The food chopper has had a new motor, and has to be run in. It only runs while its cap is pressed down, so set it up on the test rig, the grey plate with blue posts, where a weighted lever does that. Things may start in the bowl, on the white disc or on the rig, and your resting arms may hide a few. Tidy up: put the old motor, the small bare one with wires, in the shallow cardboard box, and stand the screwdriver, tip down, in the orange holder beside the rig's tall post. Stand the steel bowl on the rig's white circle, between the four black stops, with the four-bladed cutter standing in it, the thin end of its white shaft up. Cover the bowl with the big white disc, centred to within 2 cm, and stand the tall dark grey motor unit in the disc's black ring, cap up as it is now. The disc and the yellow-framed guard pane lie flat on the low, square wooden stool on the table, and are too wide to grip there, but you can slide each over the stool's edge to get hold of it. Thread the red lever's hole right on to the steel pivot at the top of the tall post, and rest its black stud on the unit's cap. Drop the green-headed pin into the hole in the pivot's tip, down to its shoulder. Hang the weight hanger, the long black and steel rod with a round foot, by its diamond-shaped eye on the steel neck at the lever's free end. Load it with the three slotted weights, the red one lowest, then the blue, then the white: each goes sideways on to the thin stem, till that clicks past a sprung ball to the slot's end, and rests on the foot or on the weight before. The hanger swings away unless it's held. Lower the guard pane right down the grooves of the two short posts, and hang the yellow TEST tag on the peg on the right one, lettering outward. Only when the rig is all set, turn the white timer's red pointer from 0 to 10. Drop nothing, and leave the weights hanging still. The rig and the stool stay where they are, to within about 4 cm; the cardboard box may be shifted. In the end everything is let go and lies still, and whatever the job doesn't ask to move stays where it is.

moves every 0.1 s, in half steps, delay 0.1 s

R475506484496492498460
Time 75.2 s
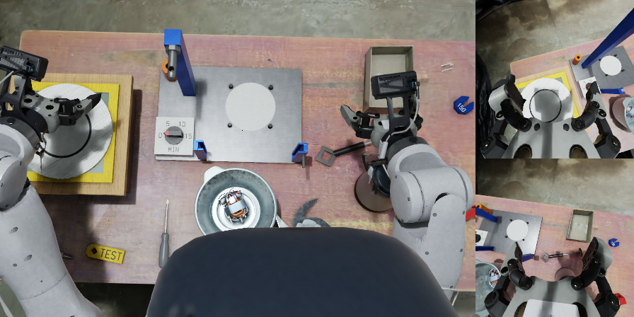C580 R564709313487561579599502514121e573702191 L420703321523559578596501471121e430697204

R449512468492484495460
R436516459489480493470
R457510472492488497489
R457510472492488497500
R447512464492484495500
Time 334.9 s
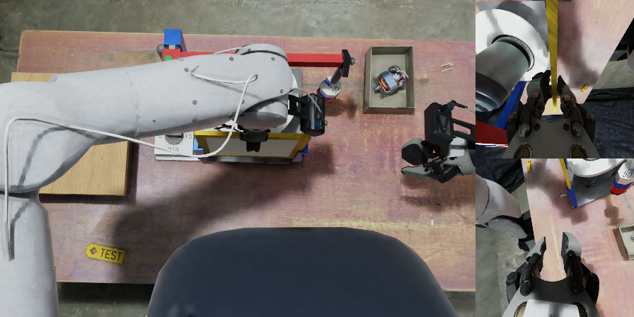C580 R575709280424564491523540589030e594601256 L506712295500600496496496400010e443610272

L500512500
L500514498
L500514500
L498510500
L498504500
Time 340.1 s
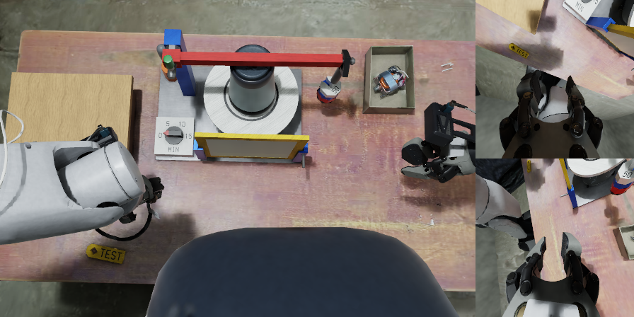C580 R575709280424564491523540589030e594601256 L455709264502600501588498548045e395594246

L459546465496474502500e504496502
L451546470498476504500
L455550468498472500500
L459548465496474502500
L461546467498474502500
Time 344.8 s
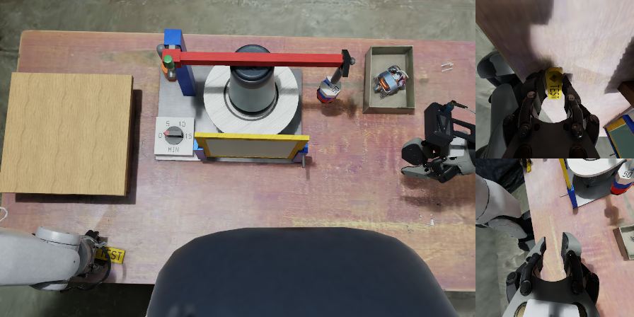C580 R575709280424564491523540589030e593601256 L418767240500600501521499598029e383632242

L500500500500500500471
L500500500500500500471
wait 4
R473508490 L502478500
R446514479 L504454502502502500490
R431516470 L508444503506502499490
R454508480 L506462503
R454508482 L519478506508506499490
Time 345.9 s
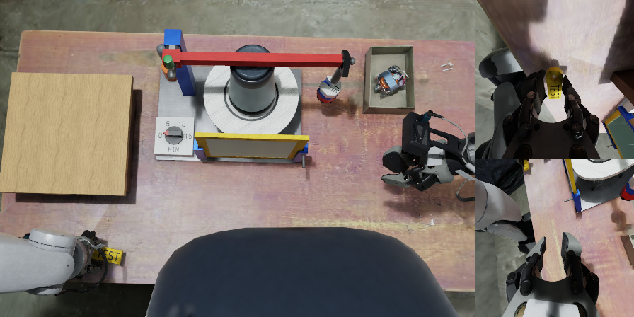C580 R566711277424564491523540589030e589600258 L418760240500600503522498598030e380627238

R442514481 L529482510516512501490
R429516472498500500500 L539480505518514500490
R454510478 L526486498510510499490e497506494
R454510476496500498500 L526490500510510499490e498510498
R442516477 L531490507516510501490
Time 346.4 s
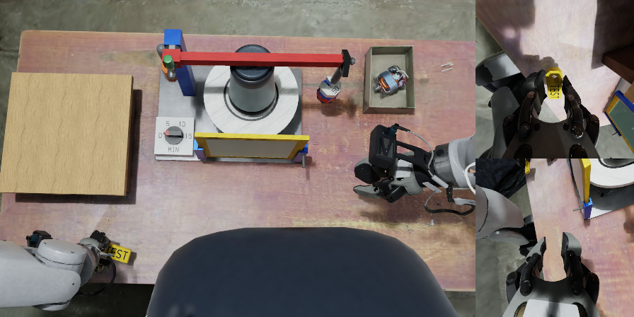C580 R553714272424564492525540588030e581599260 L424755243500599515530485594030e380627238

R431516468496500498500 L540490503516514499490
R456512476 L526494498510510499490
R454512476498500496500 L524494500510508499490
R442516477 L533490505516512501490
R431514468496500498500e468502505 L540488503518514500490
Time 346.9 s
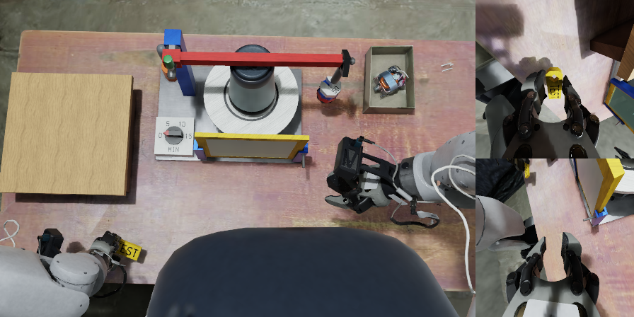C580 R540718267425566493528541587030e573599262 L431753245502596529539472588030e382630241

R456510476e486502501 L528494498510510499490
R454510478496500498500 L526494500508510499490
R442516477498502496500 L531490507516512501490
R429518468496500496500 L539488505518514498490
R454512474 L526494498510510499490e506522503
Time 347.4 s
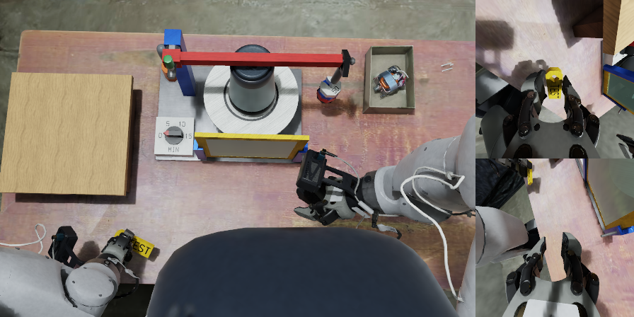C580 R526721262427568493531542585030e565599263 L439751248505590543548460579030e386636246

R454510474498500498500e488506503 L526494500510508499490e508524503
R444516475498504496500e486508503 L533490505516510499490
R431514468494502499500 L539490505518514500490
R454510476 L524494502510510501490
R454512476498500498500 L524494502510510499490
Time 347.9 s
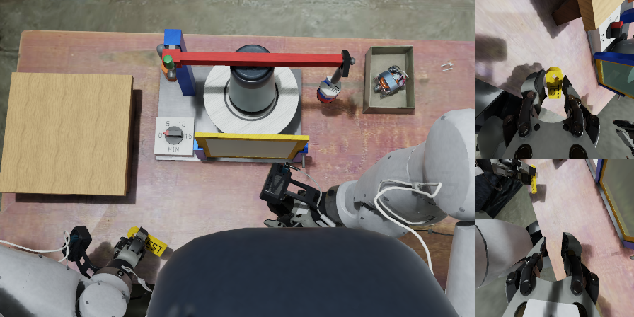C580 R512725257428570493534544583030e559602264 L446748249510584553555451568030e390643249

R444516475498504496500e493516507 L531490507516512501490e506530496
R431516466494502497500e497522508 L537490507518512500490e505538490
R452508478 L522494504512506499490
R457522488 L522496502512508499490
R451540492 L529490508516512501490
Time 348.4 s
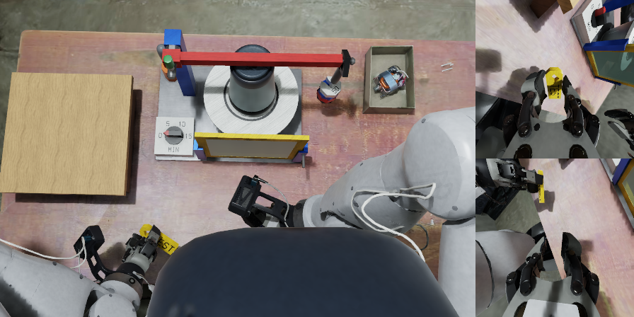C580 R500729251430571493537545581030e556606265 L453746251515577562560443556030e392650248

R441546485e498562518 L537490507518514500490e498532480
R461530489e515544515 L524494504512508499490e483524467
R482508498 L525492506516508501490
R496500502 L545486512526518502490
L535492507516512499490e496526476
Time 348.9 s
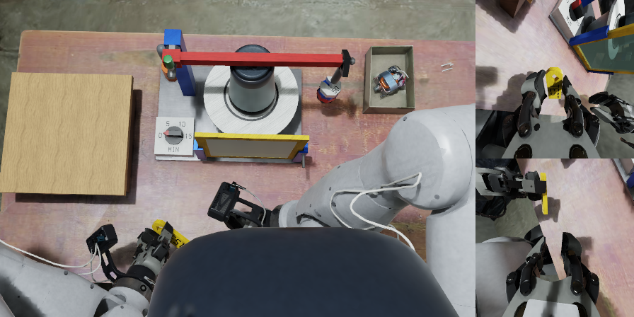C580 R491736250430571492537545581030e555615268 L461743253522565572566435538030e394656246

L528494504512510499490e483522463
Re518506502 L527490508518510500490
Re520506504 L533490507518512500490
L520494504510506501490e490514475
L514494505508506499490e481512463
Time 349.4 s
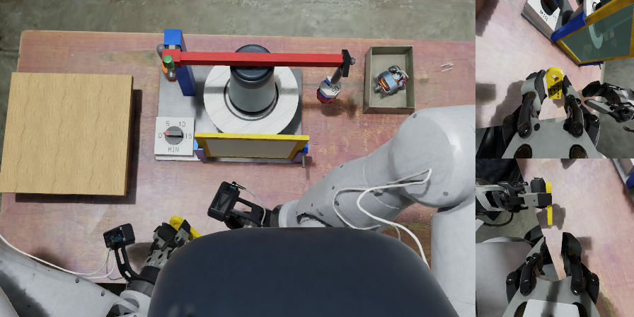C580 R491736250430571492537545581030e557615268 L470741255531554578569431521030e395663242

L510496505508504499490
L514496505508504501490
L516494503508506499490e492512475
L514494503508506499490e483510465
L504498504506502501490
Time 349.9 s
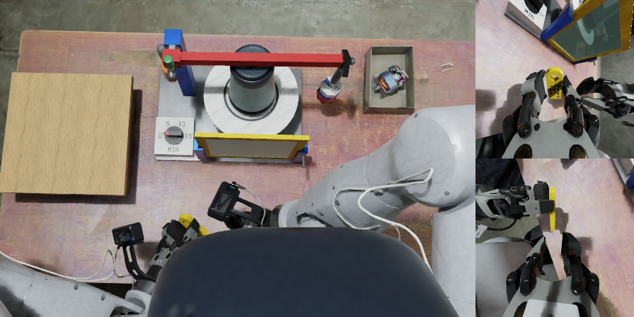C580 R491736250430571492537545581030e558615268 L474739256536548580570429512030e393665237

L510498503506502499490
L510496503506504499490e494508476
L506496503e490506477
L496502502
hold
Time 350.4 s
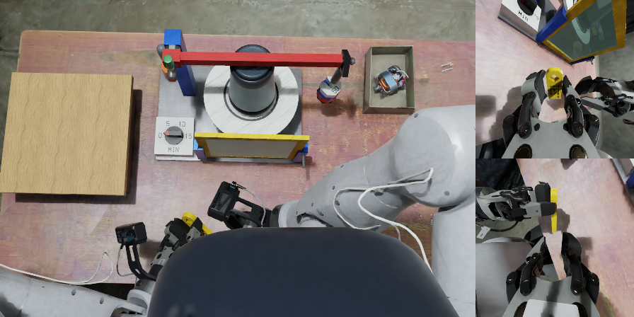C580 R491736250430571492537545581030e558616268 L476738257537545581570429507030e391667232

hold
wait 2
R484516499500502498500
R474528498
R471528492500502498500
R481518494
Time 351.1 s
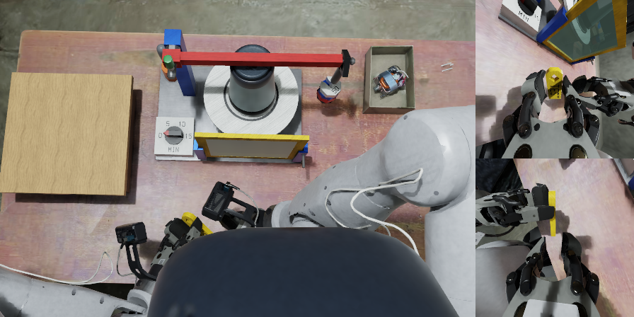C580 R488739250431572494539544581030e556619269 L476739257537545581570429507029e391667232

R483514493e508524505
R486514497e514526505
R486512499
R492508499
R494508499
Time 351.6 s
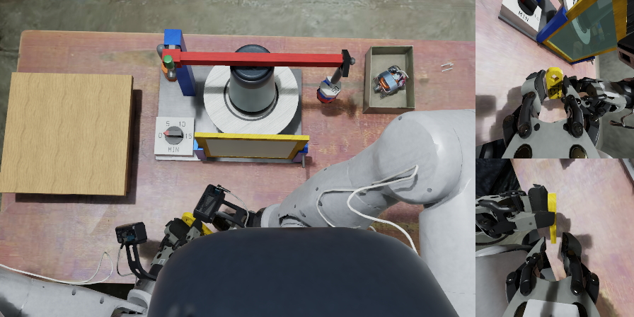C580 R485743249431572494539544581030e556624269 L476739257537545581570429507029e391667232

R492508497
R490510497
R490510497e508518501
R492508497e512518503
R496502498500502500470
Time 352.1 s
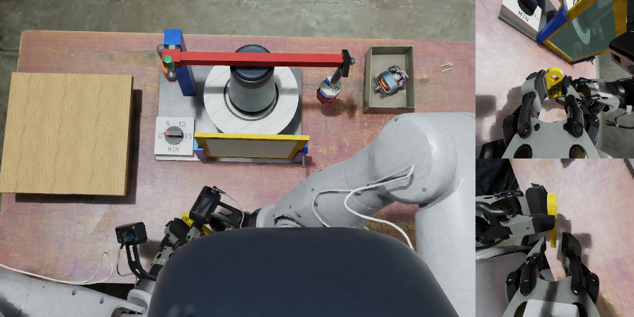C580 R483745249431573494539544581030e556627270 L476739257537545581570429507029e391667232

R498500500500500500470
R500500498500500500483
R500500500500500500489
R500500500500500500489
R500500500500500500489
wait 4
L500500498500500500515
L500500498500500500515
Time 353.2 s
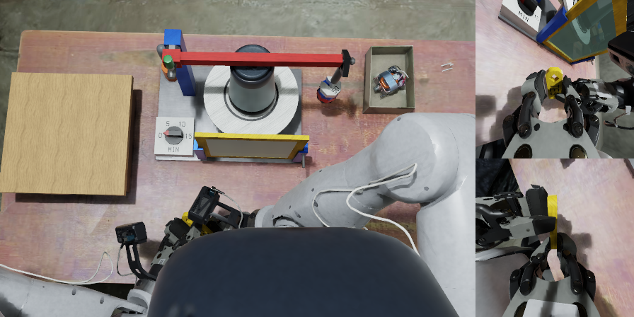C580 R482745249431573494539543581011e557628270 L476739257537545581570429507030e391667232

L500500500500500500513
hold
hold
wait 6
L488486475
L478472452
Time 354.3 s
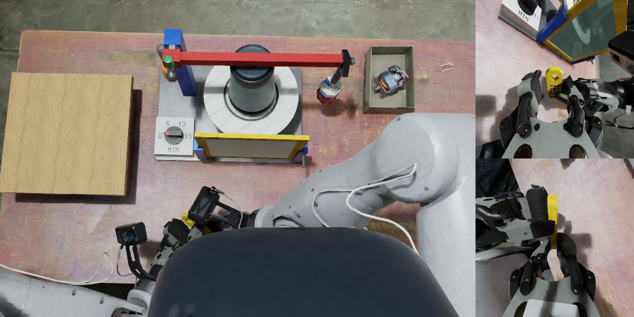C580 R482745249431572494539543581011e557628270 L475738256537545581570429507043e390666231

L475476448e468488449
L475480486488492499487e460472453
L468480521480484498487
R529502510507500507490 L476476544482484496491
R556504521511500515490 L481480556482486496500
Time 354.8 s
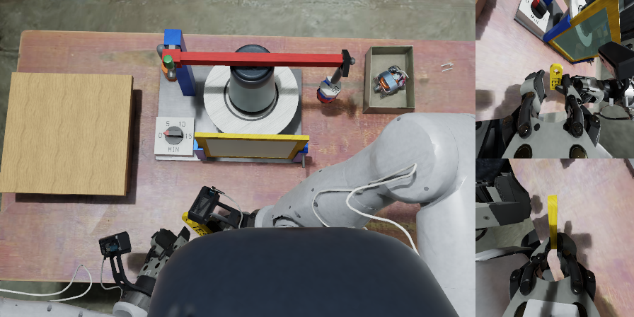C580 R482745250430571495538543582011e558628270 L469732253533552579569430518032e383660224

R576510522511500515490e570524502 L483480560482486496500e477460490
R549508512507502509490e554518499 L487484541492492497500e485476489
R548508516505504510490 L487486539492490497500
R556504519511500515490 L484490546482486498500
R575510528513502515490 L485478561484486495500
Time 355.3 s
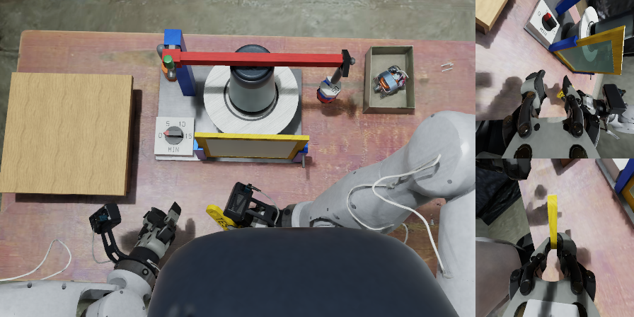C580 R495745255421561501532539586011e569632270 L465730264526563573564432536031e379652224

R549508514507502509490 L491482541492492497500
R550510516507502509490e549522490 L489484541492492499500
R558506519511500515490e561528485 L486488545482488498500
R575512528513504515490 L483478564484486495500
R548508516507502509490 L490482543492492497500
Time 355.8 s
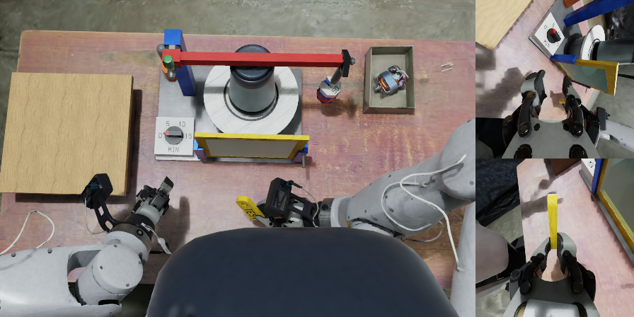C580 R510746260414550507526534590011e581637268 L462727275521573565558437552031e377646225

R548510516507500509490 L488484543492490499500
R558504521511500515490 L484490548484486497500e500494504
R576512526513502515490 L484480566486486495500e501494508
R547510514507502509490e538526481 L487488539492492497500
R547512514507502507490e538528477 L487488539492492499500
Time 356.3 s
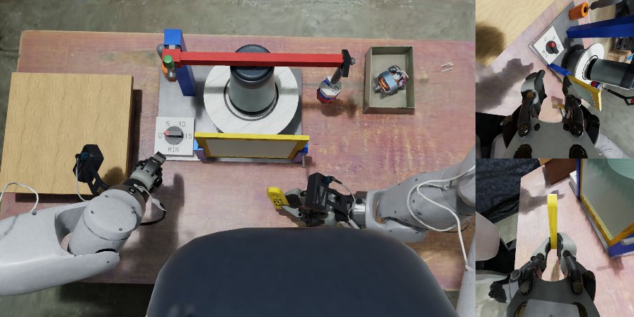C580 R523747266408538510522528593011e589644264 L458724287517580557550443565031e377644227

R554504521511500515490 L485492541482488498500
R562510525511502513490 L487482555486486497500
R548512516509502509490 L490486543492490497500
R528512518504500504490e526524478 L491490531490490497500
R514512525e522518480 L492494523486490497500
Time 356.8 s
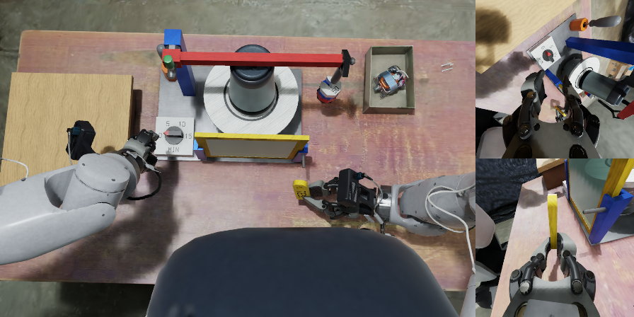C580 R535748270405528513519523595011e596651259 L455722296514587548542451576031e379643231

R509506531502502502490 L494492525490490499500
R506506522 L494494521492492499500
R503506516 L495496516494494499500
R501504512502500502490e511512489 L495498512496496498500
R498502504e515510487 L497498510490492499500
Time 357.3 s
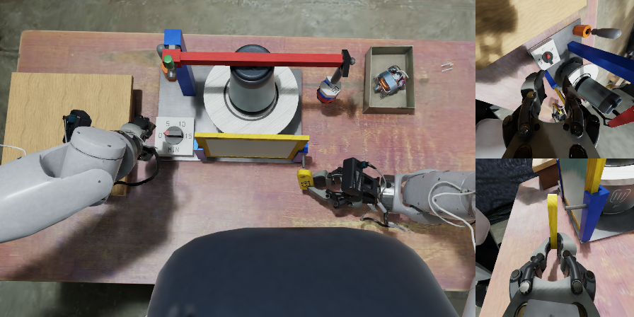C580 R536749276405527513519522596011e598654257 L454721300512591540536458583031e380642235

R504502502 L495498510484488497500
L495494516484486497500
L495496512488490499500
L499496510484488497500
L497498506473480494500
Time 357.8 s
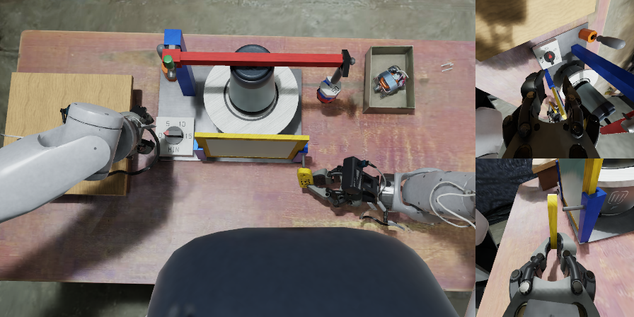C580 R537749277404526514520522596011e600655256 L453721302511595528527470592031e383643239

Re513504489 L499496508471478494500
Re515504489 L499498506472478496500
L498498504471478494500
L496500504471478494500
L496502504484488499500
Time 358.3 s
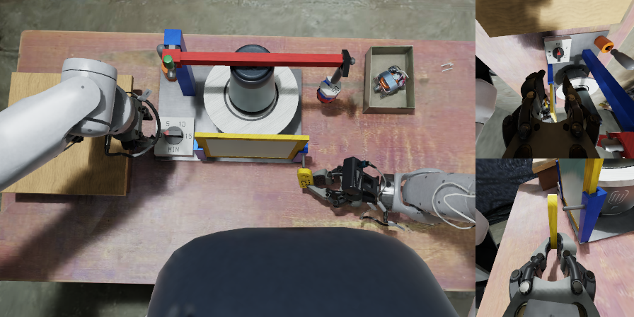C580 R537749277404526514520522596011e601655254 L453720301513599503507496600031e387642246

L498500504
hold
hold
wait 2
R500502504
R501506508500502500490
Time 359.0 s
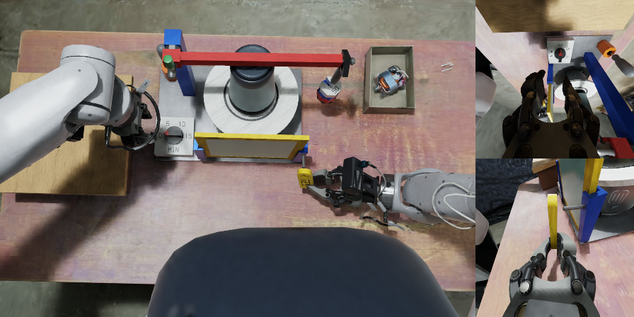C580 R537750277404526514520522596011e601655254 L453720302513599499504500600031e389642248

R499506510
R497504512
R497502514
R497502514
R498502518
